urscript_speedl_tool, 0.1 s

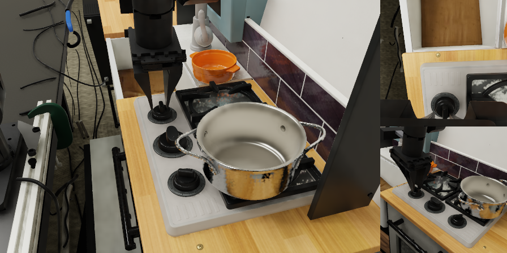R -52 299 460, -5 99 16, 98 2 21, 23. Camera 343, 0 61 79, 100 0 0

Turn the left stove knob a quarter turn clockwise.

speedl(in_tool([-0.004, 0.000, 0.006, 0.05, -0.01, 0.07]), a=5)
rq_move(182)
